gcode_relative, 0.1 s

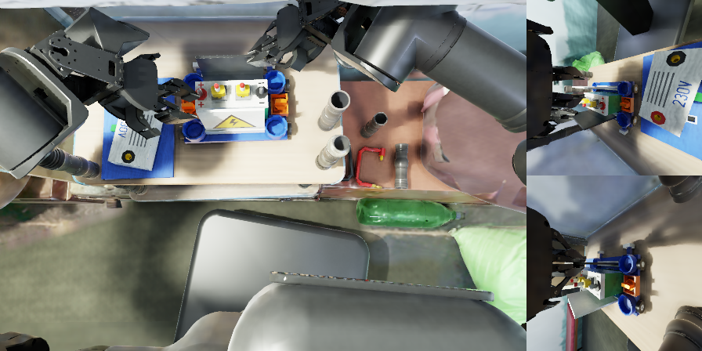R 482 81 145, -5 71 -70, -100 -8 -1, 5. L 369 194 175, 6 -62 -79, 100 9 0, 30. Camera 168 55 730, 16 1 -99, 5 -100 0

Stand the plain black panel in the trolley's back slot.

T1 G91 G1 X0.2 Y-0.2 Z-1.4 A0.0 B0.0 C0.0 S0.0
T2 G91 G1 X0.0 Y0.0 Z0.0 A0.0 B0.0 C0.0 S31.0
